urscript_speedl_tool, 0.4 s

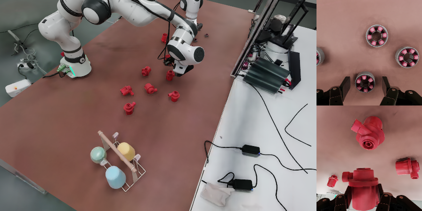R 107 714 914, -32 67 67, -80 19 -57, 49. L 292 838 1335, 0 100 0, -63 0 -78, 57. Camera 859, 5 80 60, 100 -6 0

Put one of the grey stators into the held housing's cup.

speedl(in_tool([-0.054, -0.083, 0.072, 0.19, -0.16, 0.16]), a=5) # right
rq_move(225) # right
speedl(in_tool([0.001, 0.000, -0.001, 0.00, 0.00, -0.01]), a=5) # left
rq_move(255) # left
